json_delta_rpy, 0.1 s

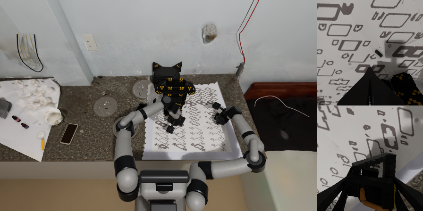R 446 -417 68, 15 16 -98, 71 -70 0, 69. L 402 -100 80, -1 -1 -100, 48 88 -1, 0. Camera -121 22 1140, 54 -1 -84, -1 -100 0

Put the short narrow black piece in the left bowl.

{"right": {"grip": 0.32}, "left": {"position": {"x": 0.8, "y": 0.4, "z": 0.0}, "rotation": {"roll": -0.1, "pitch": 0.0, "yaw": 0.6}}}
